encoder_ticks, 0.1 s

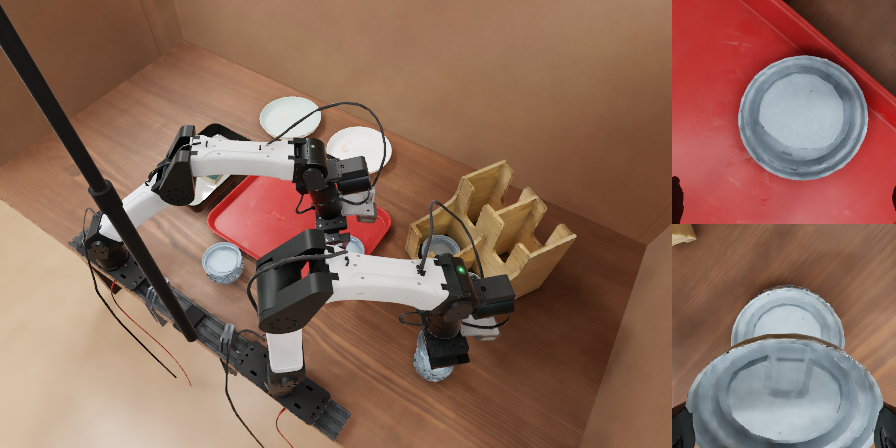R joints -47 94 68 -59 0 0, 211 -474 118, 7 -7 -100, -73 -68 -1, 80. L joints -52 142 133 -69 -1 1, 333 -161 92, 14 -15 -98, -78 -62 -1, 95. Camera -165 -501 965, 48 33 -81, 57 -82 0
1515,3113,2827,1372,2045,2047,80,1458,3666,3561,1260,2039,2060,95

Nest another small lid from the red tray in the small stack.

1513,3174,2827,1400,2048,2050,77,1453,3695,3541,1316,2056,2057,95
